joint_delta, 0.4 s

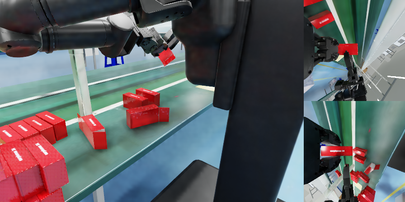R joints 46 -75 -61 -144 29 -51 45, 297 -186 258, 40 49 -78, -28 87 40, 40. L joints 108 124 82 -152 106 -4 33, 259 -106 258, 32 -87 -36, -62 -49 62, 0. Camera -286 584 375, 60 -70 -38, -76 -65 1

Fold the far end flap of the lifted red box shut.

R494477494521488503500460 L615566434533319437544500
